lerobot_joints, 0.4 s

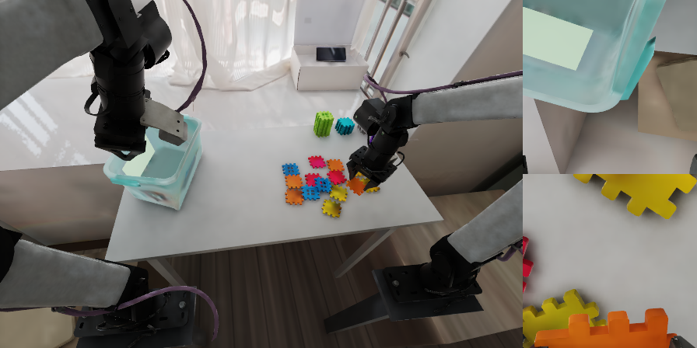R joints 15 95 56 -50 0 70, 265 -240 59, 0 1 -100, -82 -57 -1, 43. L joints -16 80 84 -88 -22 71, 246 304 257, 19 33 -92, -98 -3 -21, 61. Camera -92 103 560, 62 -10 -78, -10 -99 5
{"right_j1.pos": 14.7, "right_j2.pos": 95.5, "right_j3.pos": 55.5, "right_j4.pos": -49.5, "right_j5.pos": -0.3, "right_j6.pos": 70.0, "right_grip.pos": 48, "left_j1.pos": -15.9, "left_j2.pos": 80.2, "left_j3.pos": 83.9, "left_j4.pos": -88.3, "left_j5.pos": -21.7, "left_j6.pos": 71.2, "left_grip.pos": 69}

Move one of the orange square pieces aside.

{"right_j1.pos": 13.1, "right_j2.pos": 91.5, "right_j3.pos": 50.3, "right_j4.pos": -49.4, "right_j5.pos": -0.2, "right_j6.pos": 47.8, "right_grip.pos": 31, "left_j1.pos": -15.9, "left_j2.pos": 80.2, "left_j3.pos": 83.9, "left_j4.pos": -88.3, "left_j5.pos": -21.7, "left_j6.pos": 71.2, "left_grip.pos": 70}
